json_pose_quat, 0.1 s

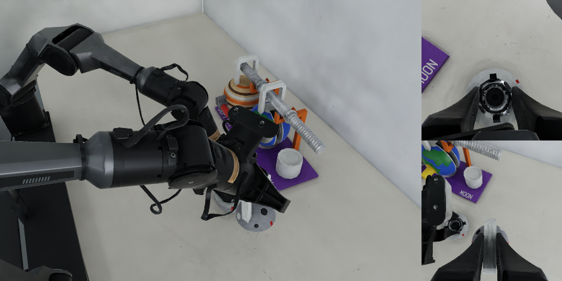R 348 -268 212, 60 19 -78, 35 -94 4, 14. L 366 -163 56, 21 -40 -89, -87 -50 2, 40. Camera 126 -558 669, 31 64 -71, 89 -45 -1
{"right": {"position": [0.348, -0.268, 0.212], "rotation": [0.039, -0.928, -0.172, -0.328], "gripper": 0.014}, "left": {"position": [0.366, -0.163, 0.056], "rotation": [0.124, 0.843, -0.485, 0.198], "gripper": 0.040}}

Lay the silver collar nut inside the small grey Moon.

{"right": {"rotation": [0.040, -0.928, -0.172, -0.328], "gripper": 0.000}, "left": {"position": [0.366, -0.163, 0.057], "gripper": 0.050}}
